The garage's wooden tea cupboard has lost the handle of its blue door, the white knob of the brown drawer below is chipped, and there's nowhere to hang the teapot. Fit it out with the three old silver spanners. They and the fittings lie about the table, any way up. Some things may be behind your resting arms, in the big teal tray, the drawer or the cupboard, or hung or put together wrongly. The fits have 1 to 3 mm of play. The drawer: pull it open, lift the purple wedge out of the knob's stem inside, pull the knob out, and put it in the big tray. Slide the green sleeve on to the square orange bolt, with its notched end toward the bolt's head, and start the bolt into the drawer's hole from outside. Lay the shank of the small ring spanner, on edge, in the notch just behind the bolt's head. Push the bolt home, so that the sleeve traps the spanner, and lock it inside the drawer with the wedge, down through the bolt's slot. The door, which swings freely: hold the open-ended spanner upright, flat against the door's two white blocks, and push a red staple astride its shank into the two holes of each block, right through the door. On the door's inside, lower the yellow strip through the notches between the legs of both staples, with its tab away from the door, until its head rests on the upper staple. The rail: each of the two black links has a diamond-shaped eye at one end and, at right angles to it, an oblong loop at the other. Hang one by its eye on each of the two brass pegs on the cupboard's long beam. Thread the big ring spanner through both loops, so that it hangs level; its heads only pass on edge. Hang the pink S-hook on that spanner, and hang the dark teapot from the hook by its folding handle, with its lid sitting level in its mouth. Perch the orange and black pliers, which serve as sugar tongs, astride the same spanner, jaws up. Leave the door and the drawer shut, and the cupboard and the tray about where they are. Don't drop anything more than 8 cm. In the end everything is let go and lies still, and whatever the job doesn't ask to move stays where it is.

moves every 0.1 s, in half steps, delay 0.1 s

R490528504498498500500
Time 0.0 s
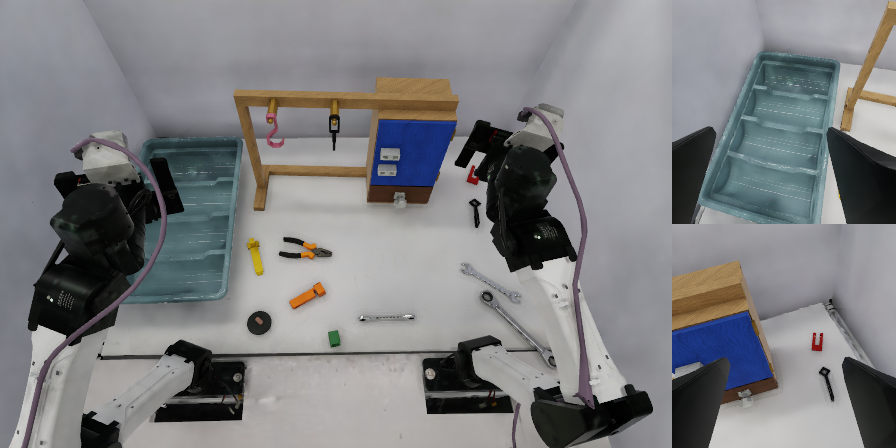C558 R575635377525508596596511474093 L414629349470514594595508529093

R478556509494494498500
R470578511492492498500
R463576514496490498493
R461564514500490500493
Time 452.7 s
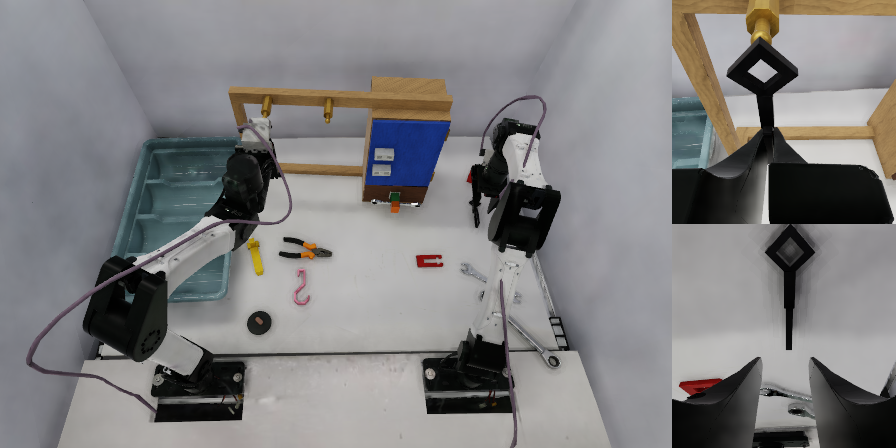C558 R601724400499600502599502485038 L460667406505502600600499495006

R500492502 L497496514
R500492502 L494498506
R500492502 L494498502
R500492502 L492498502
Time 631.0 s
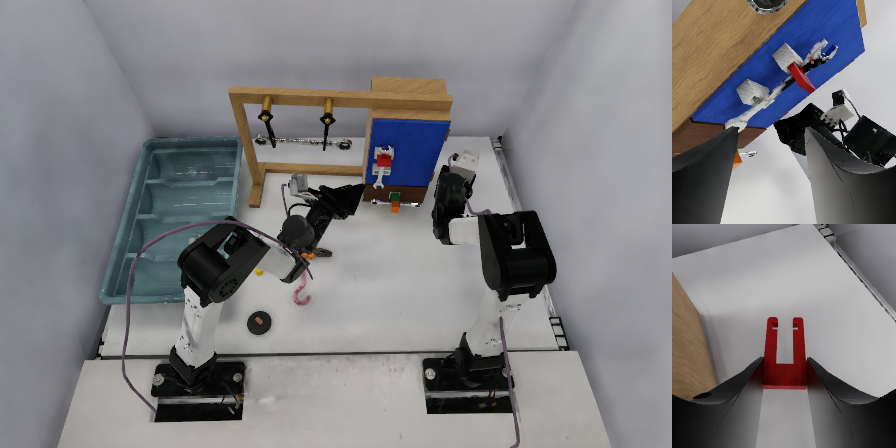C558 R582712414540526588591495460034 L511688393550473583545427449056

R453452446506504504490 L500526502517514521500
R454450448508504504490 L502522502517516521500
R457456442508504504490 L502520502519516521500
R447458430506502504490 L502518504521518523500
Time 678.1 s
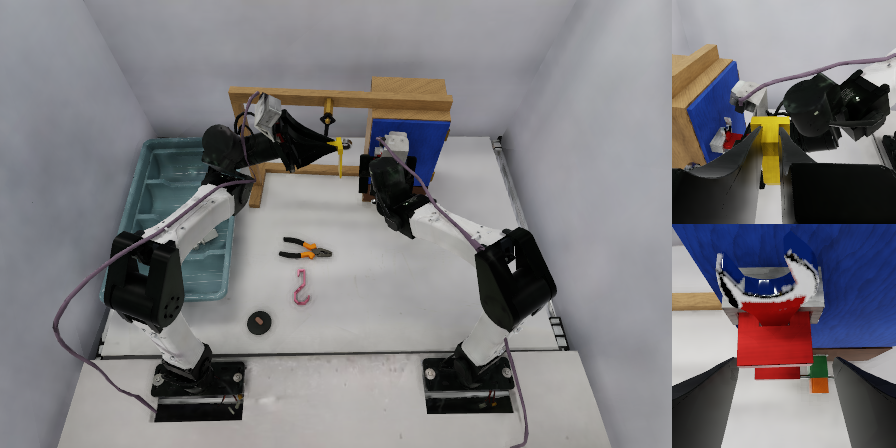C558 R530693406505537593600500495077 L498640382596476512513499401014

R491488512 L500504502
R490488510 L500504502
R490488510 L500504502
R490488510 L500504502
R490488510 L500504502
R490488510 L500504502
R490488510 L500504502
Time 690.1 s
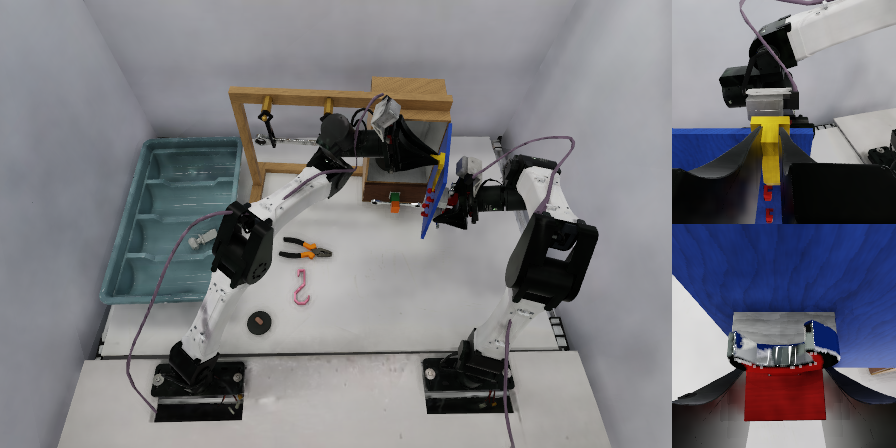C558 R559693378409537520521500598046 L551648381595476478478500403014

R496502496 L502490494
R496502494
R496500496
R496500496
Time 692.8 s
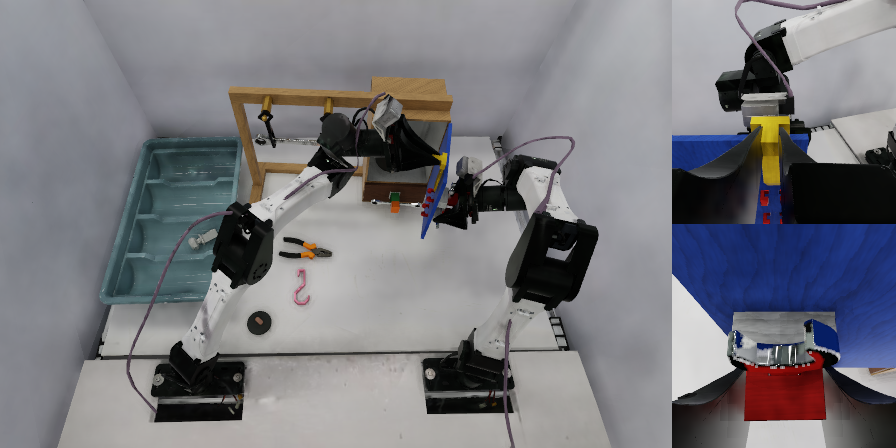C558 R559693378409536520521500598046 L552648379594476477476499403014

L500512500
L500508500
L500508502
L500510502
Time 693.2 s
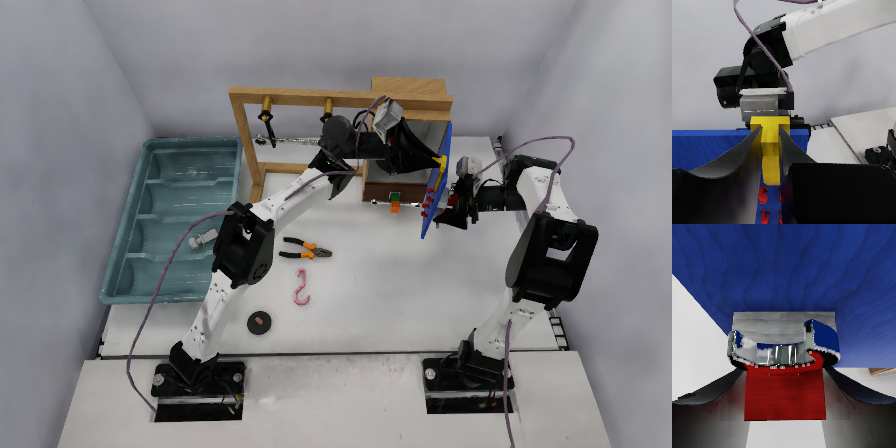C558 R559693378409536520521500598046 L552649379594476477476499403014

L500508502
L500506502
L500506502
L500506502
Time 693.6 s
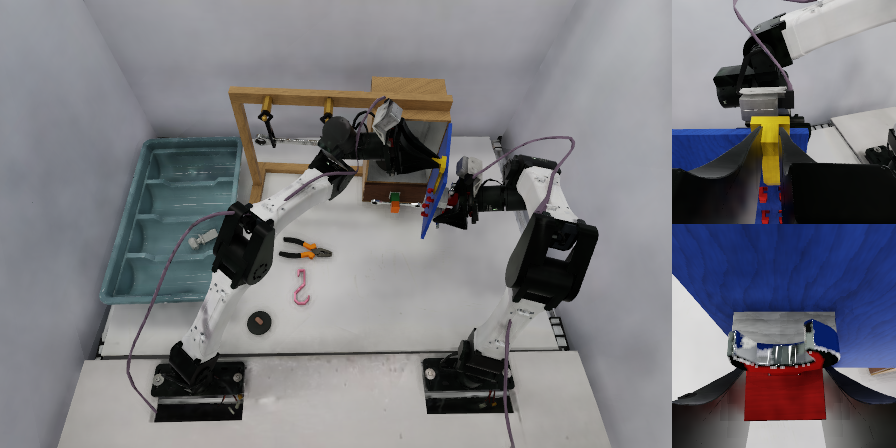C558 R559693378409536520521500598046 L552649379594476477476500403014

L500506502
L500506502
L500506502
L500504502
hold
L498494502
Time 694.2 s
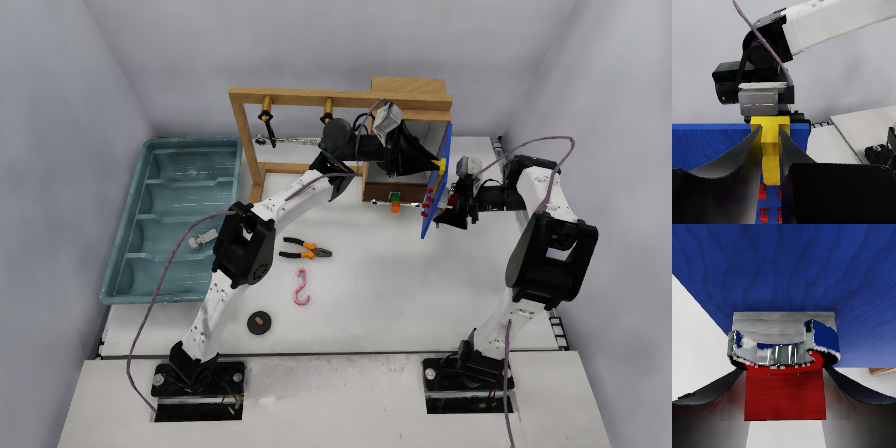C558 R559693378409536520521500598046 L552651379595477477476499403014

L498492502
L498494500
L498494502
L498494502
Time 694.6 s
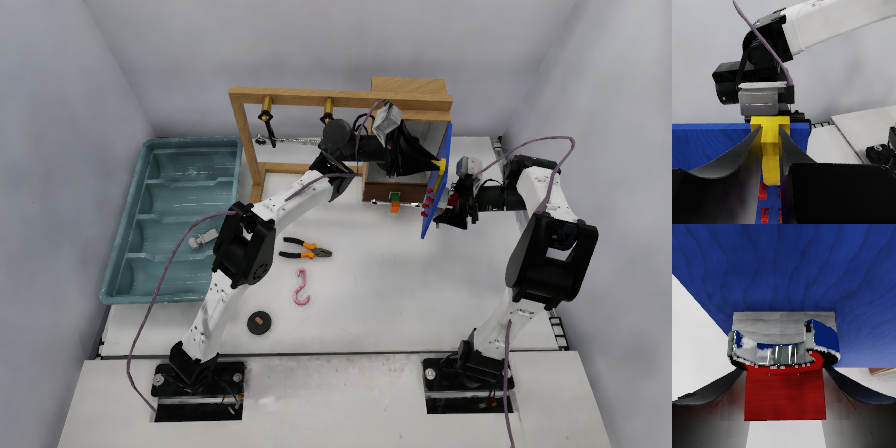C558 R559693378409536520521500598046 L552651379595477477476499403014

L498490500
L498490500
L498490500
L498490500
L498488500
L498488500
L498488500
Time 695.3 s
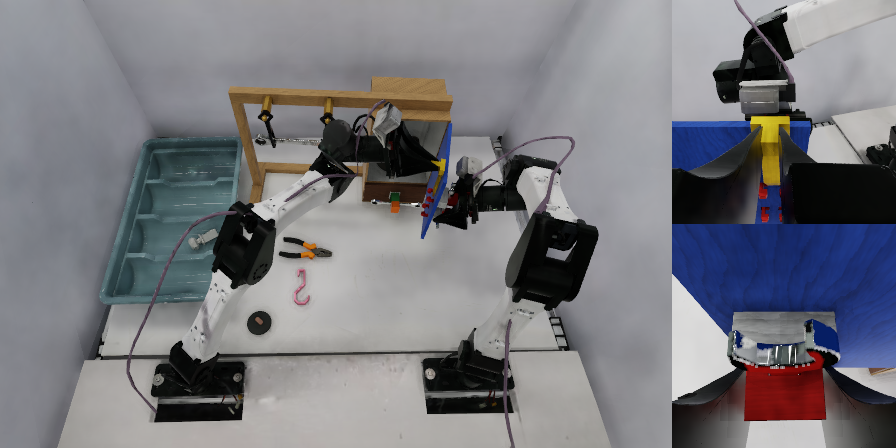C558 R559693378409536520521500598046 L552652379595477478477499403014

L498490500
L498492498
L498496498
L498500498
L498502498
L498500498
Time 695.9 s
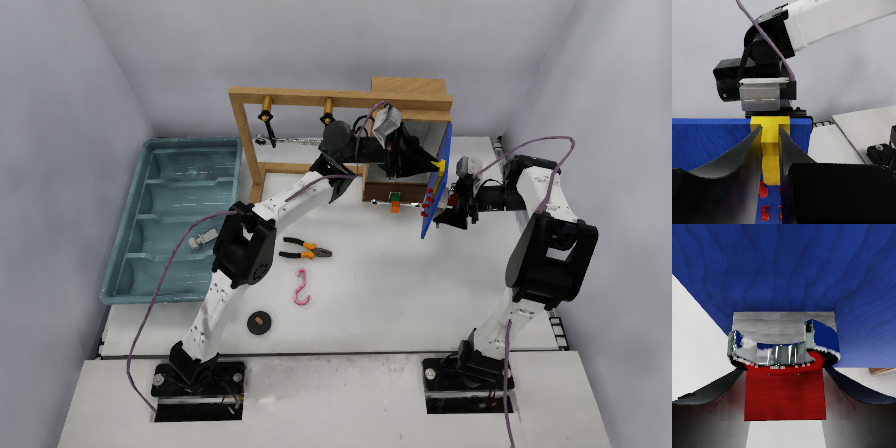C558 R559693378409536520521500598046 L552653380595477478477499403014

L498498498
L498502498
L500506498
L500508498
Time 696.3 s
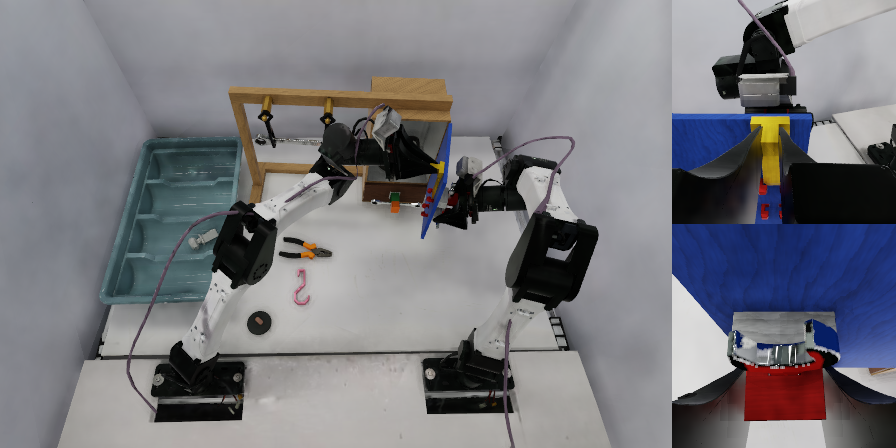C558 R559693378409536520521500598046 L552654380595477478477499403014

L500510498
L498508500
L498512500
L500512500
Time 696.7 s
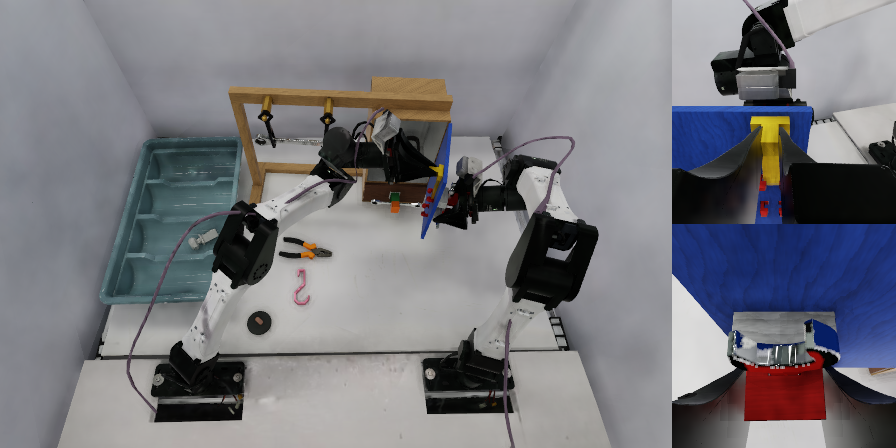C558 R559693378409536520521500598046 L552656379595476478477499403014

L500512500
L500514502
L500520502
L500520502
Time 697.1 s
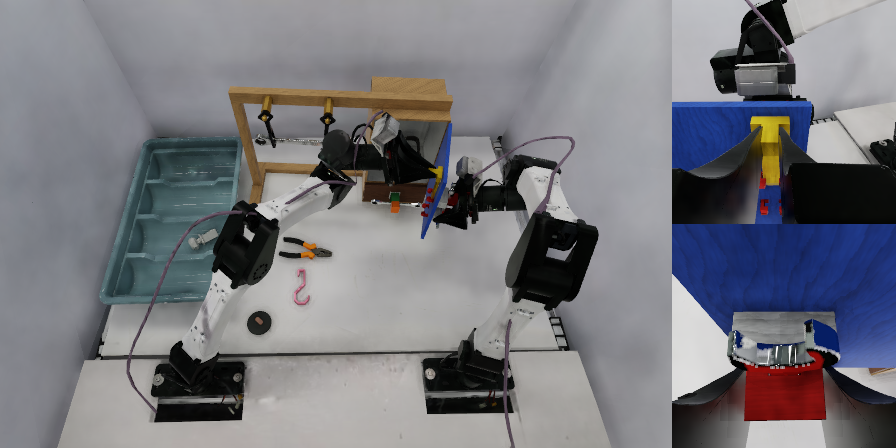C558 R559693378409536520521500598046 L552657379595476478477500403014

L500524502
L502526502
L502526504
L502528504
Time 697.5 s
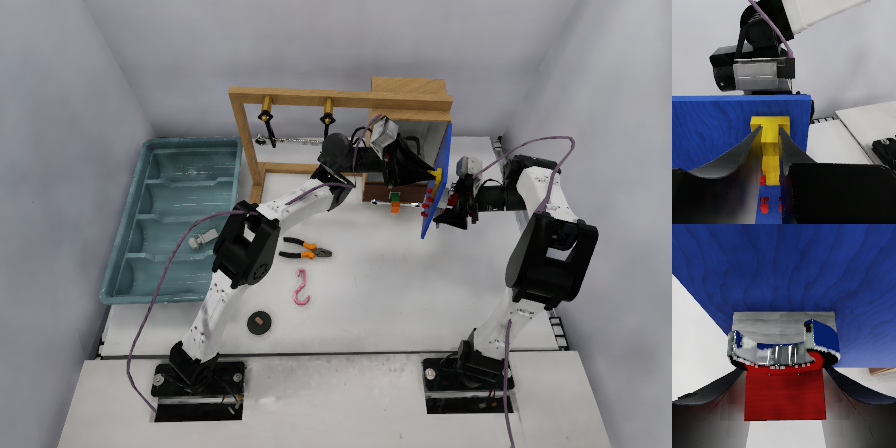C558 R559693378409536520521500598046 L551659379594476478478501403014

L502532504
L502536504
L504540504
L504542506
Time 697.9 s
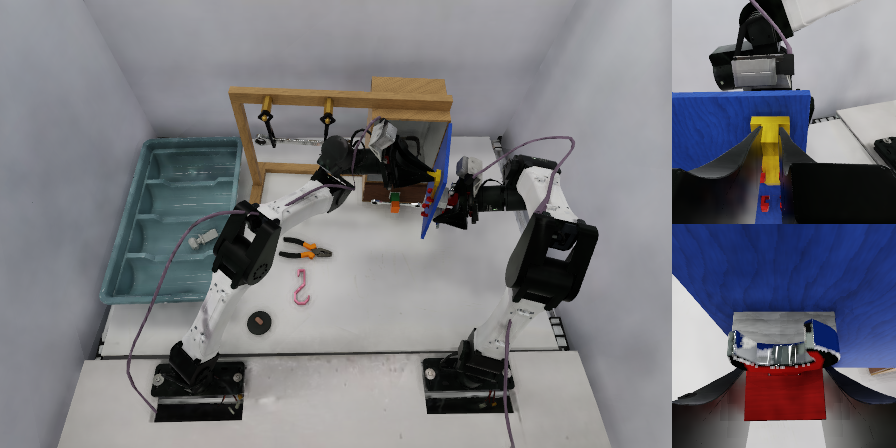C558 R559693378409536520521500598046 L551660379594475478478502402014

L504540506496500504490
L504540504496500504490
L502540504
L502534504
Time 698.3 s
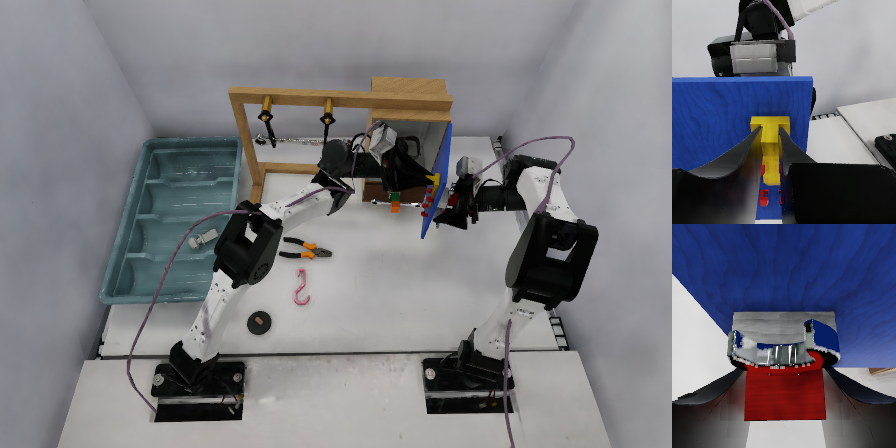C558 R559693378409536520521500598046 L551663379595476479478501402014

L502534504
L504538504
L504540504
L504542504
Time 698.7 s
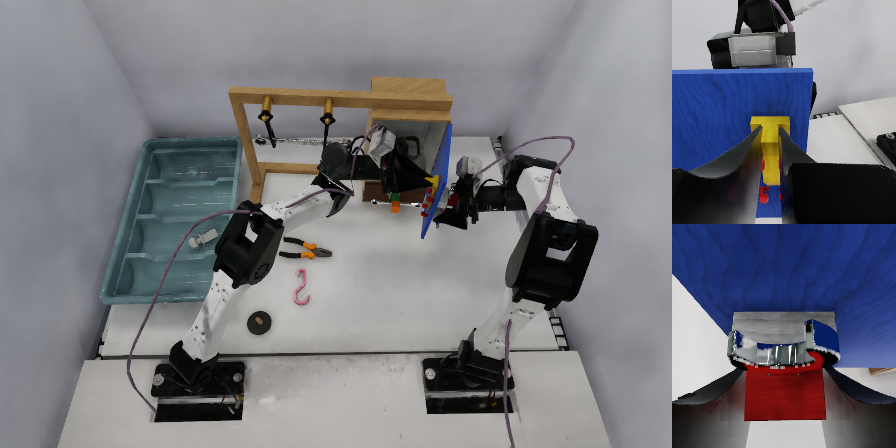C558 R559693378409536520521500598046 L551665379595475479479502402014

L504542504
L502536504
L502536504
L502538504
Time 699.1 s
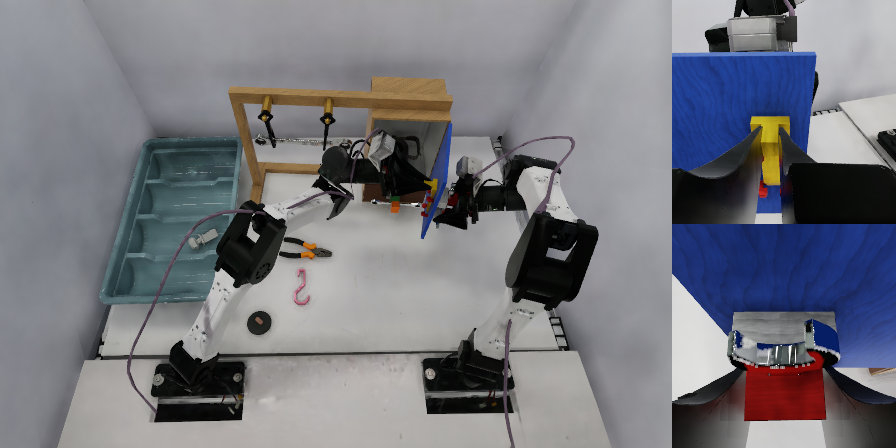C558 R559693378409536520521500598046 L551668379595475479479501402014

L502536504
L502536504
L502534502
L502530502
